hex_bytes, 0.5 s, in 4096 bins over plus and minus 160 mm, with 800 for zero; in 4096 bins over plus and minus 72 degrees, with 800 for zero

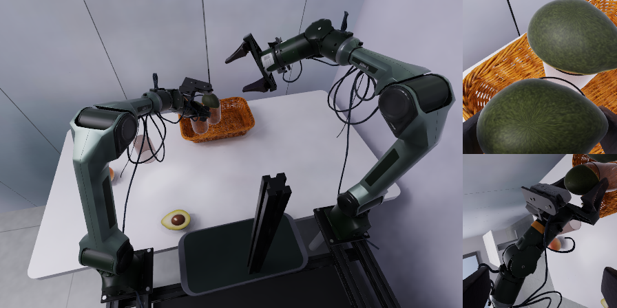R 20 387 589, -84 53 14, 50 85 -17, 89. L -136 605 678, 21 76 61, 93 3 -36, 86. Camera 727, 0 79 62, 100 0 0

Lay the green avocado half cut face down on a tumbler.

8008008008008008001B18027FD80480080080032A
